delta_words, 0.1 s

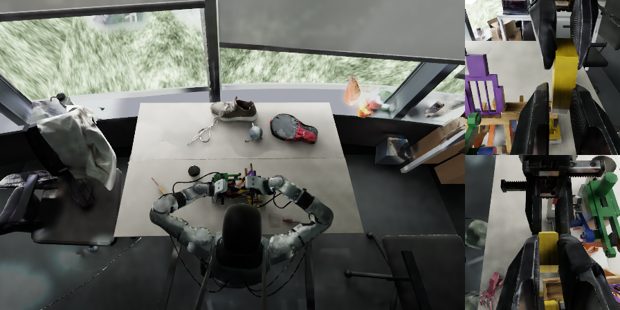R 66 940 317, -80 60 2, 2 -1 100, 15. L 52 965 318, 99 12 -3, -3 1 -100, 14. Camera 1154, 2 89 46, 100 -2 0

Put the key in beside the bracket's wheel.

R up 1 away 1 tipaway 1 close 15 L away 1 tipaway 0 close 14
